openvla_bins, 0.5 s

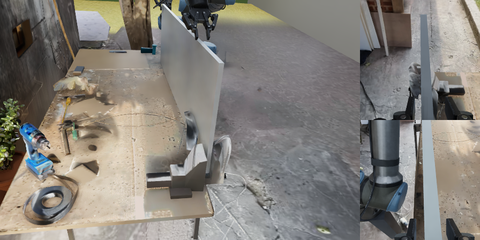R -109 -767 1977, 8 98 -20, -98 5 -18, 40. L 83 -310 1064, 9 96 -27, -98 4 -18, 40. Camera 804, 6 -85 -53

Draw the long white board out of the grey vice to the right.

129 129 126 128 128 128 115 129 147 128 128 128 128 117
